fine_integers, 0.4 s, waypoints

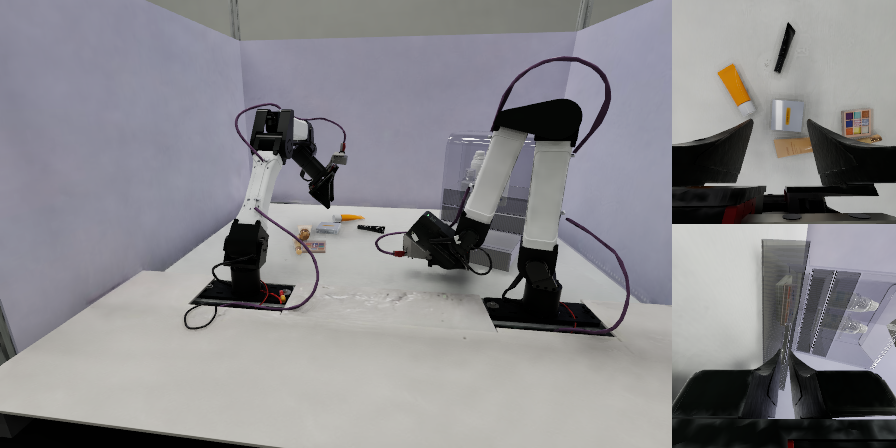R 220 -192 50, 95 -15 -27, 27 -2 96, 10. L 464 190 103, 3 -70 -72, -100 -1 -3, 83. Camera -674 9 403, 94 13 -32, 14 -99 0
21970,-19243,5026,14704,12919,9525,956,46408,18960,10257,17807,-17799,7575,8341

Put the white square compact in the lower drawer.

21972,-19233,5026,14706,12918,9529,0,45877,18616,8173,16826,-17469,7328,8281
